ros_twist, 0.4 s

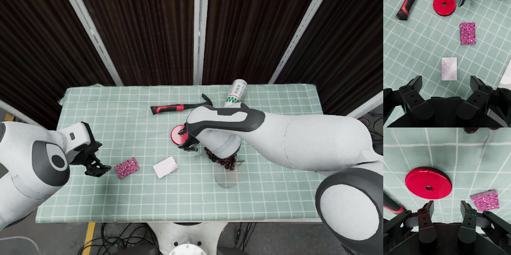R 514 26 58, 0 64 -77, -100 -3 -3, 49. L 395 279 181, 17 -30 -94, -86 -51 0, 85. Camera 192 -24 895, 41 1 -91, 3 -100 0

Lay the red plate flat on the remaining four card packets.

right_twist: {linear: {x: 0.009, y: -0.005, z: -0.012}, angular: {x: -0.01, y: 0.01, z: -0.01}}
right_gripper: {position: 0.049}
left_twist: {linear: {x: 0.000, y: 0.000, z: 0.000}, angular: {x: 0.00, y: 0.00, z: 0.00}}
left_gripper: {position: 0.085}
